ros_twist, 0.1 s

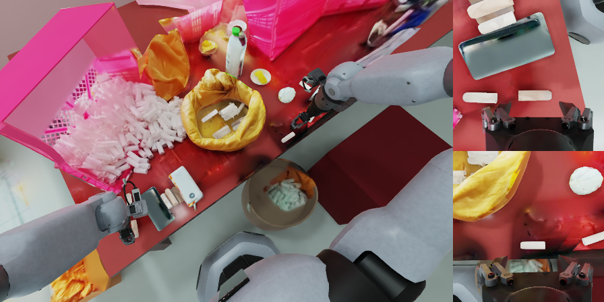R 356 -512 153, 17 0 -98, -1 -100 0, 85. L 421 213 60, 5 16 -99, -96 29 0, 81. Camera 173 -32 907, 31 -23 -92, -59 -81 0

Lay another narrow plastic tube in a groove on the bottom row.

right_twist: {linear: {x: 0.000, y: 0.000, z: 0.000}, angular: {x: 0.00, y: 0.00, z: 0.00}}
right_gripper: {position: 0.085}
left_twist: {linear: {x: 0.006, y: 0.006, z: -0.020}, angular: {x: 0.00, y: 0.00, z: 0.00}}
left_gripper: {position: 0.081}
